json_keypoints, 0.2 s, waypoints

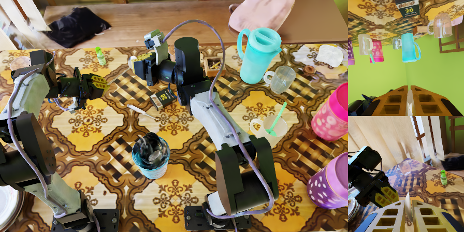R 379 27 302, 48 86 -17, 80 -51 -32, 7. L 366 131 210, 31 -85 -42, 95 31 7, 2. Camera -121 -70 878, 49 -1 -87, -3 -100 -1
{"right": {"points": [321.5, -76.3, 323.3, 368.4, 33.7, 306.7, 390.0, 19.9, 297.9]}, "left": {"points": [329.2, 233.4, 260.3, 376.6, 134.4, 210.6, 355.3, 127.5, 209.0]}}

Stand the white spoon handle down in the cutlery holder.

{"right": {"points": [321.6, -76.4, 323.3, 371.2, 31.9, 305.6, 387.1, 21.7, 299.0]}, "left": {"points": [328.7, 232.5, 261.6, 387.7, 138.1, 211.2, 344.2, 123.7, 208.2]}}
